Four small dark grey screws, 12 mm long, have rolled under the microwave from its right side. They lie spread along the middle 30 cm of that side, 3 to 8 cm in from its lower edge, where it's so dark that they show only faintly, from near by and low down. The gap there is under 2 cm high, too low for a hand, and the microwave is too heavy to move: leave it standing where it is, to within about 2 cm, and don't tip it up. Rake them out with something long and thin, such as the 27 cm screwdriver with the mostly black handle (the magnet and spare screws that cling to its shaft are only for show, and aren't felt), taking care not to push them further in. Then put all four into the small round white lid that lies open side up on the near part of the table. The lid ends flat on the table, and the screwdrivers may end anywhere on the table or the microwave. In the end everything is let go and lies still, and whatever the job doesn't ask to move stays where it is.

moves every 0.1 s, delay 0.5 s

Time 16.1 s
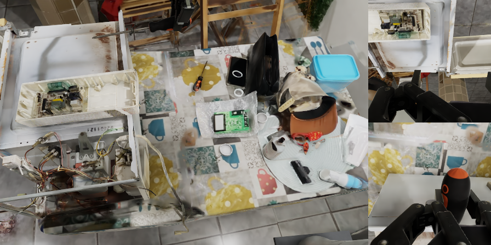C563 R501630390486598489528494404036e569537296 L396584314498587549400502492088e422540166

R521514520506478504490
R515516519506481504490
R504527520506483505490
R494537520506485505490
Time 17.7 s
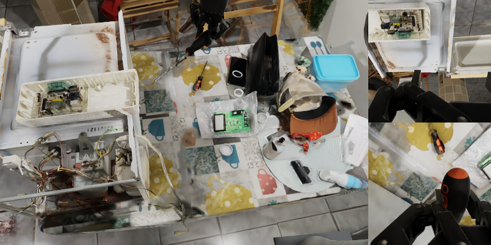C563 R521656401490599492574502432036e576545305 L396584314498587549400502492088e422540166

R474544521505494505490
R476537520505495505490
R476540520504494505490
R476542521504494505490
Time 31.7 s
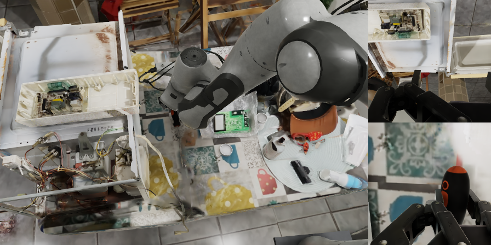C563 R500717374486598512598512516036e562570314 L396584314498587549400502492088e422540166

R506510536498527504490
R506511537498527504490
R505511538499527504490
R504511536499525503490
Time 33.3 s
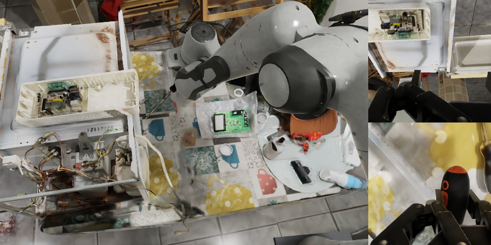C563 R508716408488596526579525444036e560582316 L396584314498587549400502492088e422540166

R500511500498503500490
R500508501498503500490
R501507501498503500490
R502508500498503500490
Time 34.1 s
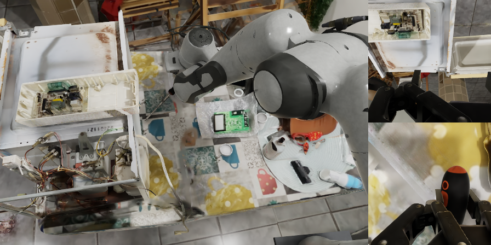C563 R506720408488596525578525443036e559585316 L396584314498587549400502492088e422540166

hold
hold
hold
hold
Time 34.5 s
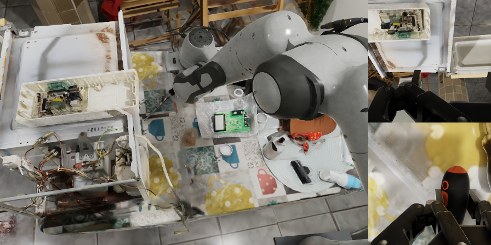C563 R507722407489596524577524441036e559586316 L396584314498587549400502492088e422540166

hold
R496499494501501499490
R492498488
R484498479
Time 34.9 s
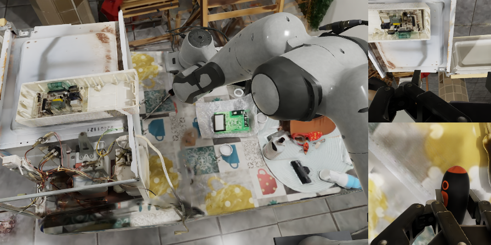C563 R507722408489596524577524441036e558587316 L396584314498587549400502492088e422540166

R479498472
R478498468499500502490
R479496466497499503490
R481494466496498505490
R480492465494498506490
R478493462493498507490
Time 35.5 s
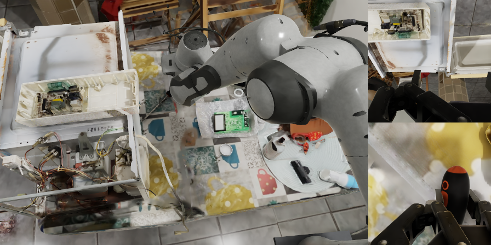C563 R503723405490596524577523440036e556587315 L396584314498587549400502492088e422540166

R476493461493497508490
R500500500500500500490
R500500500
R503500503
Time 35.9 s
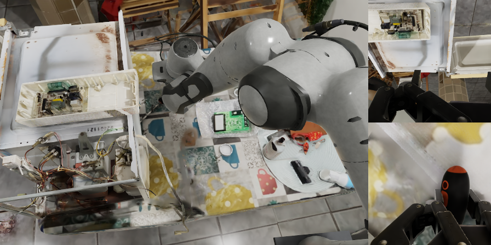C563 R496724398489597522577523440037e552587313 L396584314498587549400502492088e422540166

hold
hold
hold
hold
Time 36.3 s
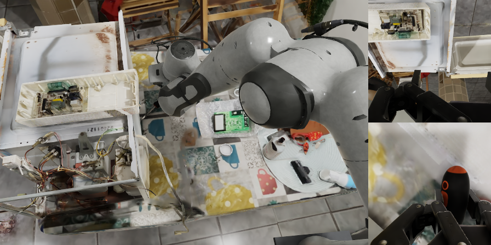C563 R493724394486597520576523439037e552586312 L396584314498587549400502492088e422540166

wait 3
R501497498502500499490
R501493495504500498490
R500490491505500497490
R499487487506500497490
R497488483503499500490
R495490479499498502490
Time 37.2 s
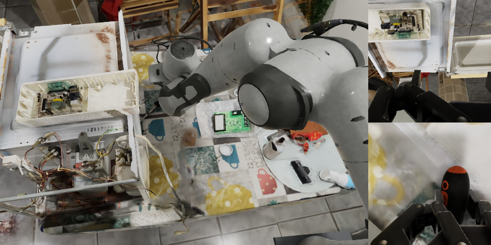C563 R493724394487597520576523439036e551586312 L396584314498587549400502492088e422540166

R495492479496498504490
R495492480495498505490
R493492479494497506490
R492492479494496506490
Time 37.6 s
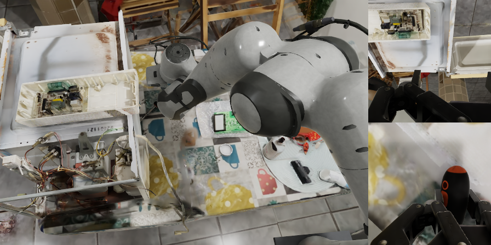C563 R492723394490596524576523440037e548585310 L396584314498587549400502492088e422540166

R492492478493496506490
R490491478493495506490
R491491479494496505490
R493491481495496504490
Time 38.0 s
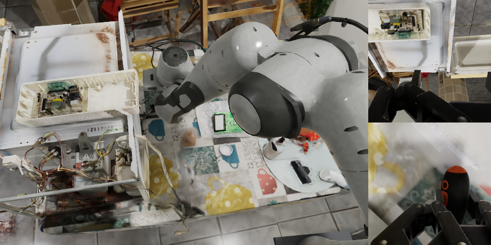C563 R489724390488597522576523439037e547584309 L396584314498587549400502492088e422540166

R496492484497497502490
R498492487499497501490
R500492488500496500490
R501492488501496500490
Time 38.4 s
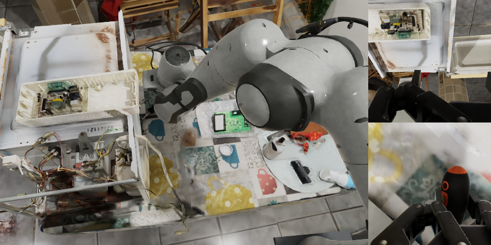C563 R487724386484597517575524439037e550584311 L396584314498587549400502492088e422540166

R502492488501493499490
R503492488502490499490
R504492489502487499490
R504491489502486499490
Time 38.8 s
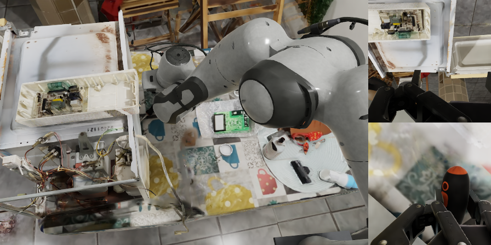C563 R485724384482597516575524439036e551584312 L396584314498587549400502492088e422540166

R504491489502485499490
R504491490502485499490
R503491490502484500490
R503491490502483500490
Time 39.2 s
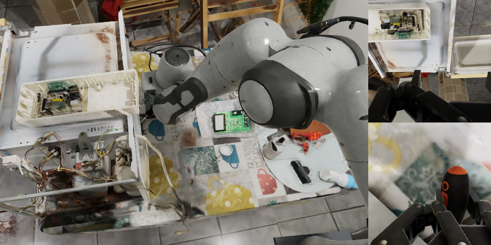C563 R485724383482597515578523442036e551583311 L396584314498587549400502492088e422540166

R503491490502482501490
R502491491501482501490
R502491491501482501490
R501491491501483501490
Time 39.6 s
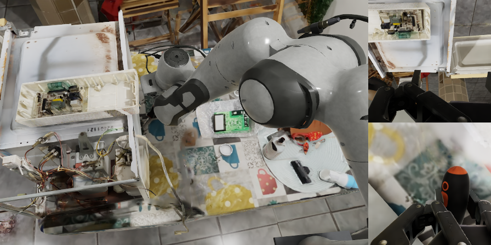C563 R485724383483597516584523451036e551583312 L396584314498587549400502492088e422540166

R501491491502483501490
R500492490502483501490
R501493490501483501490
R501493490501482501490
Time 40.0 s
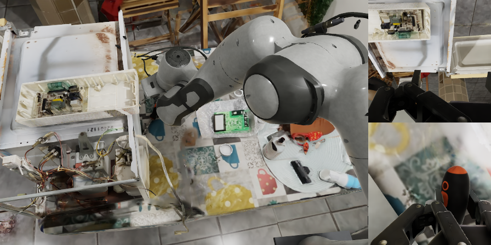C563 R486724382482597515591523464036e553583313 L396584314498587549400502492088e422540166

R501493491501482502490
R502493491501483502490
R502494491501483502490
R501495491502483501490
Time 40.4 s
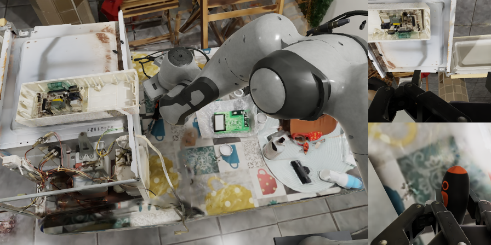C563 R486724382481597515595522477037e555583314 L396584314498587549400502492088e422540166

R501495491502483501490
R501495491502482502490
R501496491501482502490
R502496492501482502490
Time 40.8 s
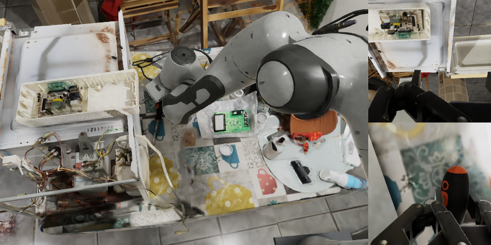C563 R486723382479597513597523491036e558583315 L396584314498587549400502492088e422540166

R503496493501483502490
R502495493502483502490
R502495493502483502490
R502494492502482502490
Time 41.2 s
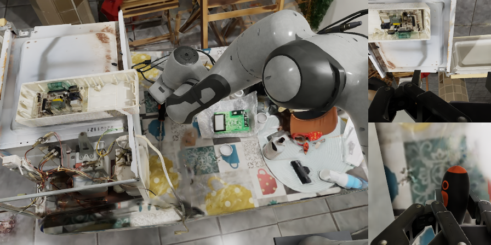C563 R487723381477597513597522505037e561583317 L396584314498587549400502492088e422540166

R502494492501483502490
R502494492501484503490
R501494493501488503490
R499494493501492503490e518500505
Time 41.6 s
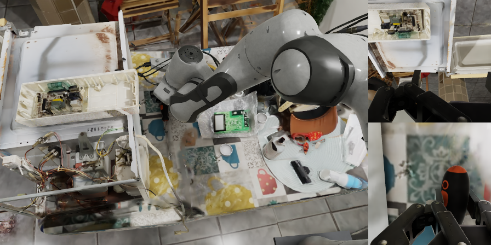C563 R489723381476596511596522518037e565584318 L396584314498587549400502492088e422540166

R497494492500494502490e514499504
R496493492500495502490
R496493493500497502490
R496493494500497502490
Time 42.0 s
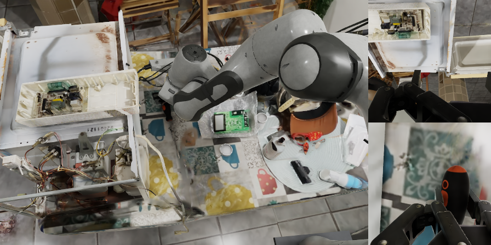C563 R490723381474596509593522531037e569585319 L396584314498587549400502492088e422540166

R497494494
R499495496
R500497497
R501498499
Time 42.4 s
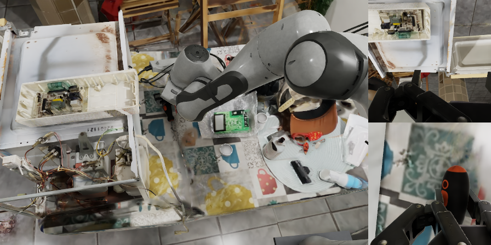C563 R491723381473596509591522535037e571585320 L396584314498587549400502492088e422540166

R501498499
R500498500
R500498500
R500498501
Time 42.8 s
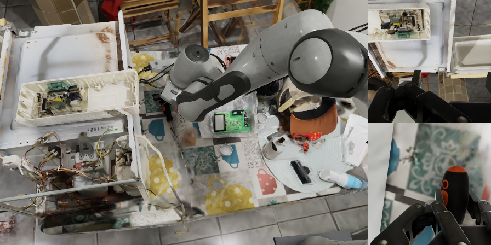C563 R489722380471595508590524536037e573585320 L396584314498587549400502492088e422540166

R501498501
R501498501
hold
hold
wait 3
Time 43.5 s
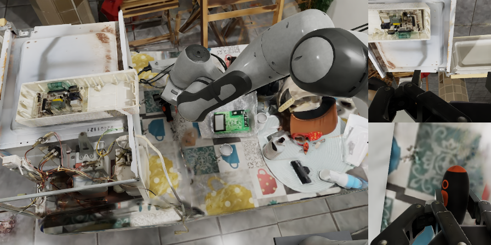C563 R490722379471595508590524537037e573585321 L396584314498587549400502492088e422540166

R501491501
R501481501
R504478512500508500490
R508479521500515500490
R511486529499522500490
R513493533499525500490
R511499536499527499490
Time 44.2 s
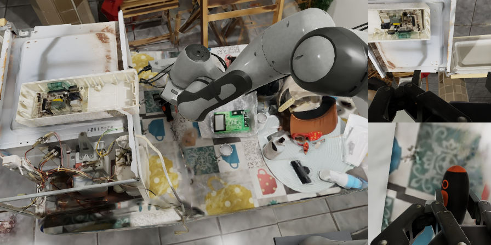C563 R490721380471595508590524537036e573584320 L396584314498587549400502492088e422540166

R507501538500528500490
R504501540501528500490
R503502541501528500490
R503502542501528500490e482519498
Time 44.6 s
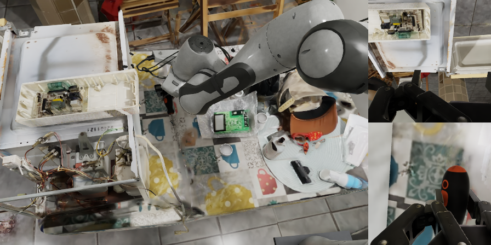C563 R493715386472595512594524526036e573580320 L396584314498587549400502492088e422540166

R503504542501528501490e483522498
R504507542500528501490
R505510542500528500490
R504511542500528500490
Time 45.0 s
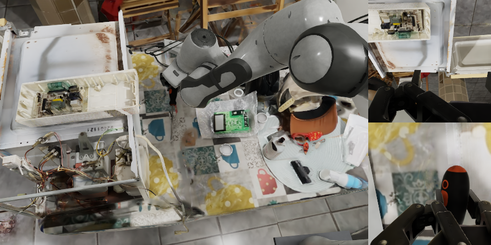C563 R498714396477596518597523501036e571580319 L396584314498587549400502492088e422540166

R502511540500526500490
R498511531500520500490
R497514527501518501490
R496516524501516501490
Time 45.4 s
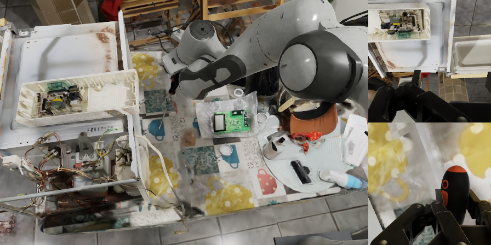C563 R502712407483595525594523476036e567581318 L396584314498587549400502492088e422540166

R497518522500515501490
R496517518500512500490
R493518512500509500490
R491519507500506500490
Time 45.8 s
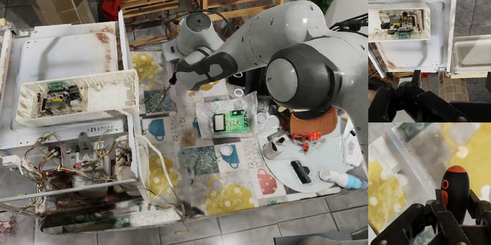C563 R505712417489595528586523455036e564586318 L396584314498587549400502492088e422540166

R490520503500504501490
R491520501500503501490
R492520501500503501490
R493518502500503501490
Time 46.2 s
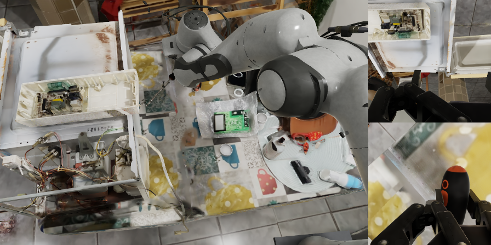C563 R506713422492595529581523446036e562591318 L396584314498587549400502492088e422540166

R493514502500503501490
R493512503500503501490
R493510503500503500490
R493509502500503500490
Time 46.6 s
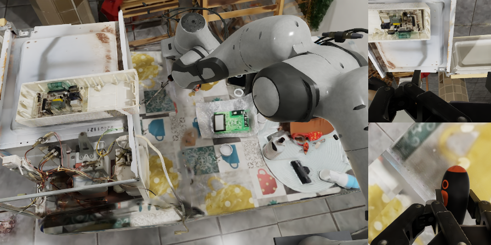C563 R505716422493595529580523444036e561595317 L396584314498587549400502492088e422540166

R494510502500503500490
R494508502
R496503505
R498498506
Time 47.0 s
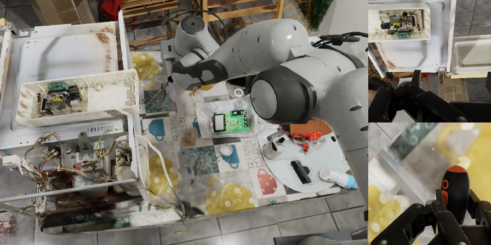C563 R505718422493595530580523444036e561597317 L396584314498587549400502492088e422540166

R500495506
R501495504
R501497502
hold
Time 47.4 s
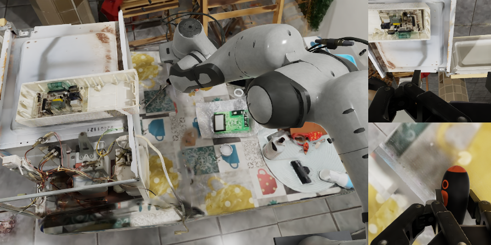C563 R504721421494596529579523442036e560599317 L396584314498587549400502492088e422540166

R501501498
R501501498
R500501498
R500501498
